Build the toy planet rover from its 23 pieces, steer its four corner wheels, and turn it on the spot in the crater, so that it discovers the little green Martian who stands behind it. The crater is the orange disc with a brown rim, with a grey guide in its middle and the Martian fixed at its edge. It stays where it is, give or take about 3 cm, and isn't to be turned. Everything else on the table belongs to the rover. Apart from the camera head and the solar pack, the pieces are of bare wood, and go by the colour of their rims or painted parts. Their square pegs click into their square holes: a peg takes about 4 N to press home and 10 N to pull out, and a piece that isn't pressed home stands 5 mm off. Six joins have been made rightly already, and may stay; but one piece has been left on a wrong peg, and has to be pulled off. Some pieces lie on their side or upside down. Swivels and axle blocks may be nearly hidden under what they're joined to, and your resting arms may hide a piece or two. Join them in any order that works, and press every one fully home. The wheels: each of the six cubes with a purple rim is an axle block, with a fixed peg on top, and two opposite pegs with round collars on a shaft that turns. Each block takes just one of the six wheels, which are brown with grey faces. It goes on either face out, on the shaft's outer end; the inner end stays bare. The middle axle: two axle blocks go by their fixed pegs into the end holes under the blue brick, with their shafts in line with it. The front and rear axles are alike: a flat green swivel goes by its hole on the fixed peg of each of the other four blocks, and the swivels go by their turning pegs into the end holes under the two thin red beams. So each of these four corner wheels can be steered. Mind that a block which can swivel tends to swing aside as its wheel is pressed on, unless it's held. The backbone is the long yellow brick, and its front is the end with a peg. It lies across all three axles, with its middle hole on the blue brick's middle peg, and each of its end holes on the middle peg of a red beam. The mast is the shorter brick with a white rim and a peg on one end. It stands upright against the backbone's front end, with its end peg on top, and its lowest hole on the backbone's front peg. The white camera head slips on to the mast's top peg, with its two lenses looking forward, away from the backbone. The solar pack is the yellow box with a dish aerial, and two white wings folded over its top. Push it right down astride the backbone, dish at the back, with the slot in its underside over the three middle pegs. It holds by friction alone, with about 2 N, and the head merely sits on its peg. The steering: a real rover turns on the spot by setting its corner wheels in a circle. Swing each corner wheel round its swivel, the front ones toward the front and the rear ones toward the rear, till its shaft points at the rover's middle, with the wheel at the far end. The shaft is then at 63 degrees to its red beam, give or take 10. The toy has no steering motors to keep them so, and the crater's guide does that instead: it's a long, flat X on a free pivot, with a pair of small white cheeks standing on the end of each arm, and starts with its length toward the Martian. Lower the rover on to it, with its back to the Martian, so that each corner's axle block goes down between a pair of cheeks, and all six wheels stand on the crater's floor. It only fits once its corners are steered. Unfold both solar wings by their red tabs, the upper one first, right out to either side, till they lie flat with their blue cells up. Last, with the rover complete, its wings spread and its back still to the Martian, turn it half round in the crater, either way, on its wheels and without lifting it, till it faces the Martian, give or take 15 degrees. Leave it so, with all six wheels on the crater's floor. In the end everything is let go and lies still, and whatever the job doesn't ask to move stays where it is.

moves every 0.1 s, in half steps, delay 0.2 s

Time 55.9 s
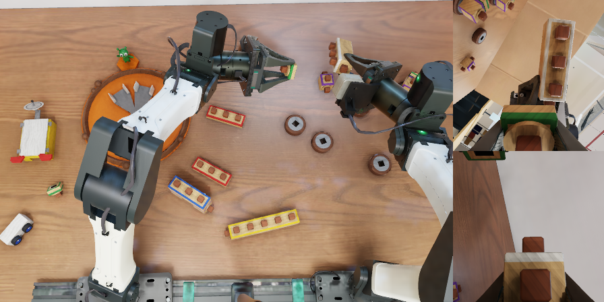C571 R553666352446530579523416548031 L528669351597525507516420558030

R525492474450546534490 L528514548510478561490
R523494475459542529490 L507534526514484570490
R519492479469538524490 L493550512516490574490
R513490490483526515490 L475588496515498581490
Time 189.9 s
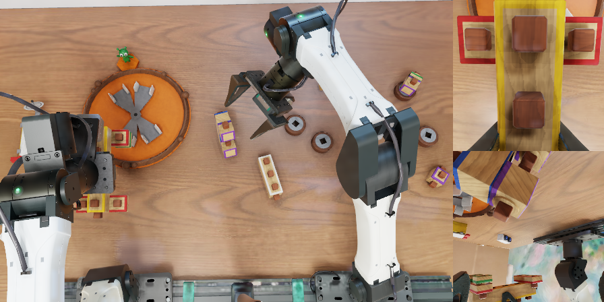C571 R497677325446575463568513428083 L432669299498591542600501502031

R493486525589412466495
R491480531587410464500
R490490538581416465500
R489502543576420466500
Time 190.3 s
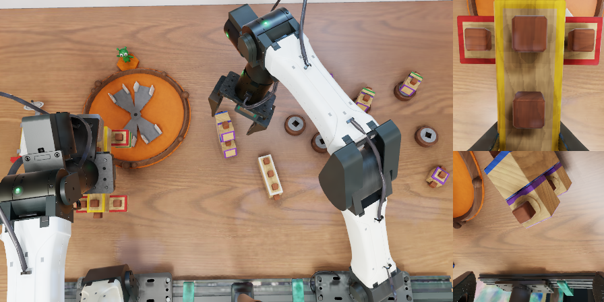C571 R493678324472594478594521472077 L432669299498591542600501502031

R497534536564432467500
R507562523556440468500
R519558508544454471500
R524538499534464476500
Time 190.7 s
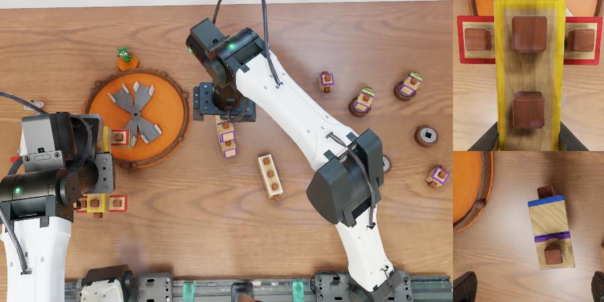C571 R488688329488599504598512513077 L432669299498591542600501502031

R519500502527476486500
R512474507521484493500
R505462509517490498500
R501460508514492501500
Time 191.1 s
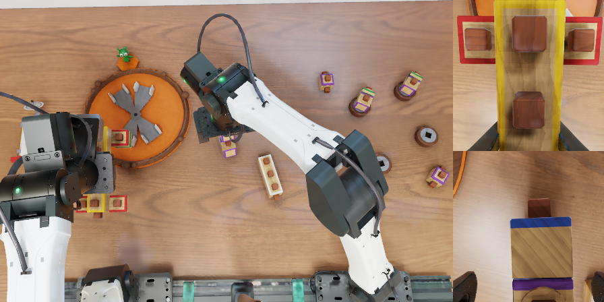C571 R491698327497599512596500527077 L432669299498591542600501502031

R501464506513494500500
R501466506512496502500
R499472504509496502500
R499482502506498502500
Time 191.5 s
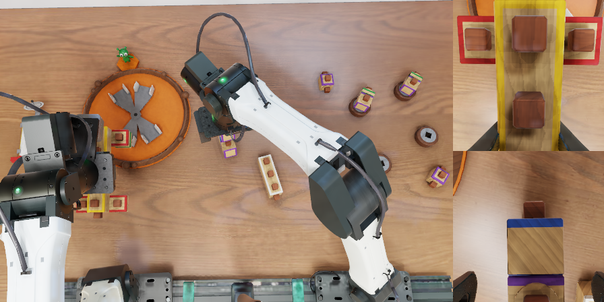C571 R492695328497599515596499529077 L432669299498591542600501502031

hold
hold
hold
hold
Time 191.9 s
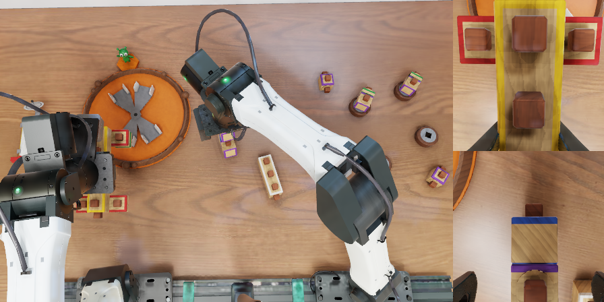C571 R491693329496598518595499530077 L432669299498591542600501502031

hold
R499512502
R499520504
R499534504
R501546506499500502500
R502556507
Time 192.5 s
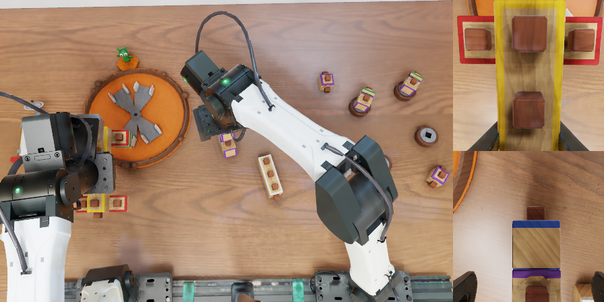C571 R491695329494598519595500530077 L432669299498591542600501502031

R505560504
R505554504495500496500
R506556502494500495500
R509550502492500494500
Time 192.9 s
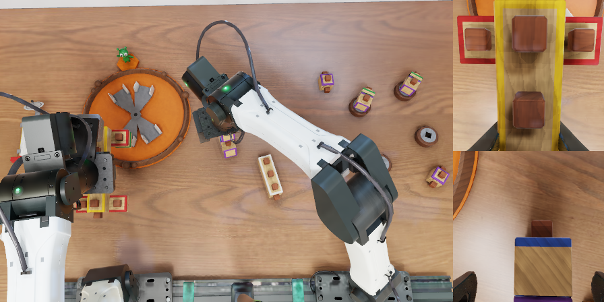C571 R490699331492597522595501531077 L432669299498591542600501502031

R510544500492502494500
R510540500491502495500
R510536500491502495500
R508536499491502495500
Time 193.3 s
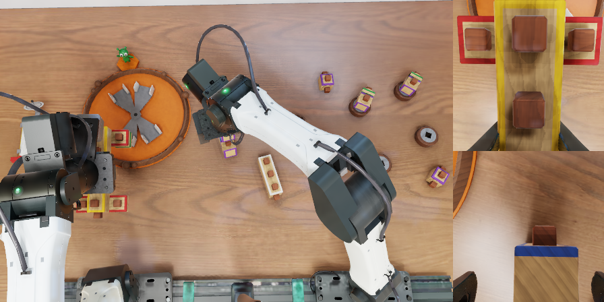C571 R490701331492597522595501531077 L432669299498591542600501502031

R507536498491502495500
R506528499492502497500
R504514501
hold
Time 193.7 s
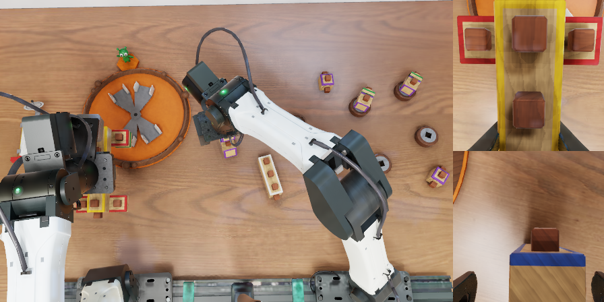C571 R490705330494598519595499531077 L432669299498591542600501502031

R502498504
hold
hold
hold
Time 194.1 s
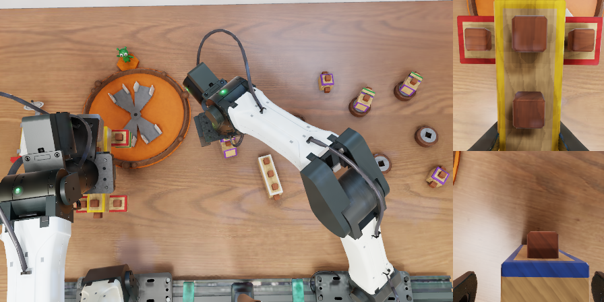C571 R491705330494598518595500531077 L432669299498591542600501502031

hold
R499496502
R498496503
R498496503
R498496503502500501460
R499498502502500501460
R499498502502500501460
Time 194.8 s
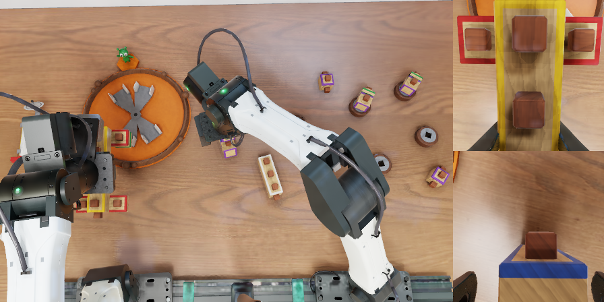C571 R490705330494598518595500531055 L432669299498591542600501502031

R500498500500500500463
R500498500501500498469
R499498502503498500470
R499498502502500501470
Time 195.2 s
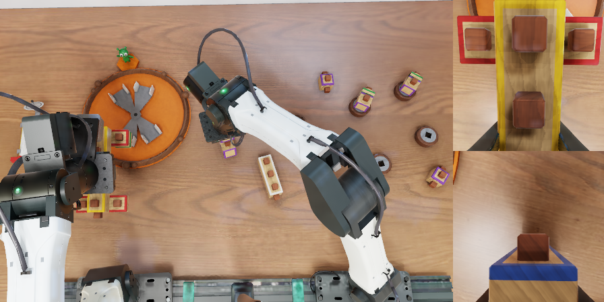C571 R491705330494598518595500531031 L432669299498591542600501502031

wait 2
R500490500
R500480500
R498456499500498500490
R498432499500496503490
R491422493499480514490
R492422478496466525490
R492424455493442541490
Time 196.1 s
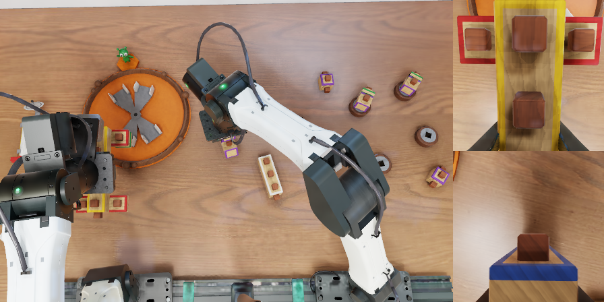C571 R491701329495599515595499532031 L432669299498591542600501502031

R494430434492424552490
R494440414496412560490 L524508509496500482490
R490448403501404567490 L550518517496500463490
R491444396508404573490 L596526527489500433490
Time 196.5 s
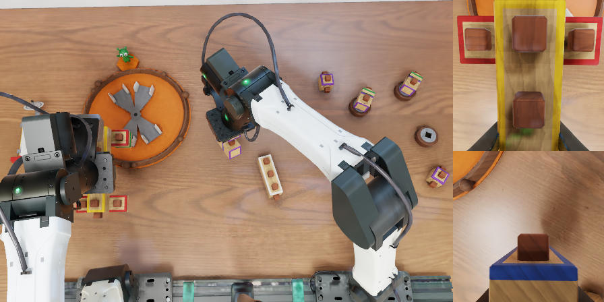C571 R493693324471595507580520557031 L433670299499591542600500502031

R490436393518404578490 L630526532485498409490
R492428394526410580490 L653522522476498392490
R494422395532416582490 L661514510466496381490
R487426410530432572490 L655496495458496380490
